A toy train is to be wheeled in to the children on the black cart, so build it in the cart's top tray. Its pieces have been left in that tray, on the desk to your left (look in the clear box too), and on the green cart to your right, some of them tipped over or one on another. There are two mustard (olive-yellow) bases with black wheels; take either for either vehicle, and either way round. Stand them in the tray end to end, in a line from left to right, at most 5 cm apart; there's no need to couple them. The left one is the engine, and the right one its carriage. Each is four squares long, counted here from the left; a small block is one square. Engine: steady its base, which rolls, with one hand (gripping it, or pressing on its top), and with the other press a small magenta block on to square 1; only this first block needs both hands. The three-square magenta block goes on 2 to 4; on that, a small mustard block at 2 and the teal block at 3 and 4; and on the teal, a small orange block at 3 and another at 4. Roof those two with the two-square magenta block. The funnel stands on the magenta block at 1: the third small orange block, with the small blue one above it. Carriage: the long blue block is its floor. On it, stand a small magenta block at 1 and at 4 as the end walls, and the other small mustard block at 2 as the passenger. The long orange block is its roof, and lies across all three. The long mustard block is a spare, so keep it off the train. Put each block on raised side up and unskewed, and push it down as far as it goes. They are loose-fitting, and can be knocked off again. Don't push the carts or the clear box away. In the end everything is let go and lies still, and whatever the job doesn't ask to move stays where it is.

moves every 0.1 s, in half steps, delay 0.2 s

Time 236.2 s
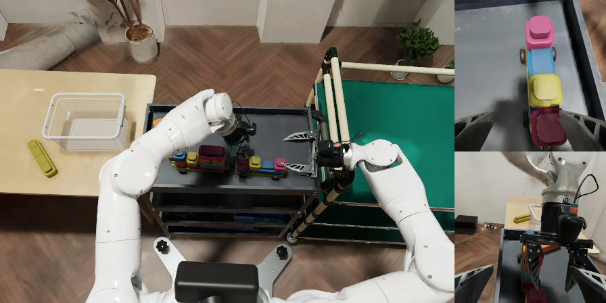C563 R544715358405524519516485598067e613680270 L523749379545589494486501401056e447670321

R464486496505494514500e497518512 L478472531506508506500e512504501
R460490498505494516500 L472480530510510507500
R446488501507492520500 L456484530511514511500
R438490499507490522500 L444476539515514513500
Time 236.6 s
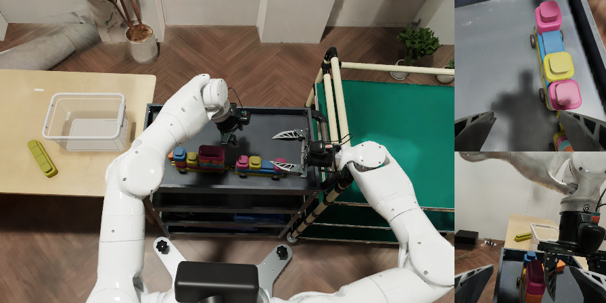C563 R535711358402511516513481597067e612683273 L515743386539592496478506403056e451670320

R464494500505494514500 L469480526510510507500
R490502503 L463490518508510508500
R500500504 L445496523513516511500
L433494528513516513500
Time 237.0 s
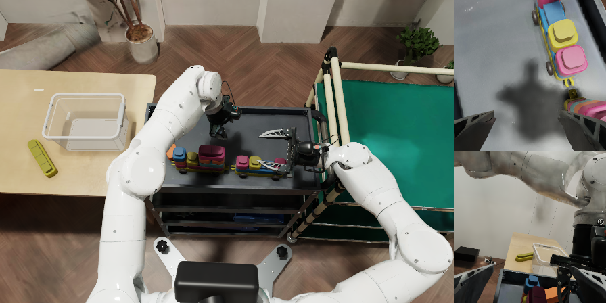C563 R526709358401499511511479597067e610684278 L506740392532595501468511406056e451669320

L431498526513514513500
L431504524513516515500
L429504522511516515500
L431506522511516513500
